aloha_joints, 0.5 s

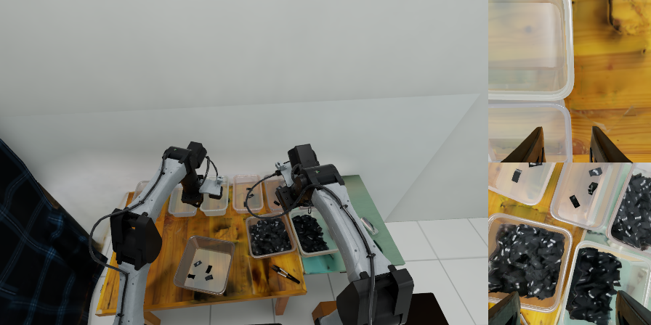R joints 10 88 89 -66 0 -13, 351 -203 235, 42 8 -91, 37 -93 9, 65. L joints -19 131 129 -84 1 72, 431 113 132, 6 -4 -100, -100 2 -6, 32. Camera -88 -58 887, 68 0 -74, -4 -100 -3
[-0.334, 2.284, 2.243, -1.459, 0.014, 1.258, 0.32, 0.171, 1.533, 1.560, -1.157, -0.006, -0.220, 0.66]

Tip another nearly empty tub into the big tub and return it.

[-0.160, 2.115, 2.044, -1.384, 0.049, 1.464, 0.33, 0.306, 1.765, 1.616, -1.077, 0.019, -0.442, 0.40]
